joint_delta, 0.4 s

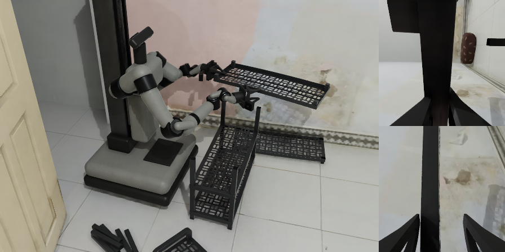R joints -35 7 -64 -101 121 -33 8, 514 203 519, 79 62 -1, -1 0 -100, 49. L joints 48 17 75 -142 -10 -47 -34, 298 357 522, 97 -24 0, 0 1 -100, 14. Camera 732 -1462 1451, -27 78 -56, 94 33 0

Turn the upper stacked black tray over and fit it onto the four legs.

R504443530567484539497498 L500500500500500500500486
